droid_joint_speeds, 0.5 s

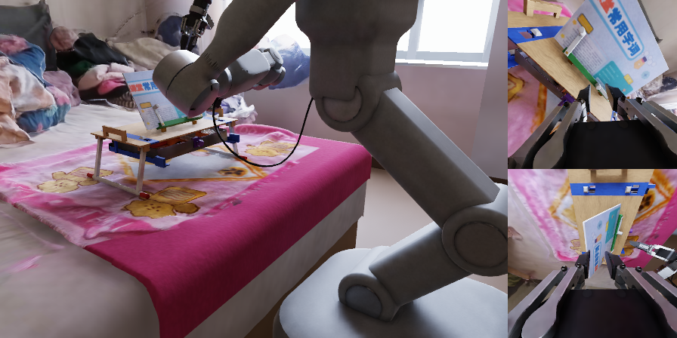R joints 53 68 -92 69 -120 26 56, 611 -9 392, 10 40 -91, -99 -3 -13, 30. L joints 32 -55 46 -119 -74 -46 -77, 480 75 228, 87 2 -49, 41 -58 70, 27. Camera -461 948 466, 59 -73 -33, -78 -63 0

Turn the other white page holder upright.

[0.00, 0.00, 0.00, 0.00, 0.00, 0.00, 0.00, 0.69, 0.36, -0.19, -0.35, 0.03, 0.07, -0.02, 0.13, 0.72]
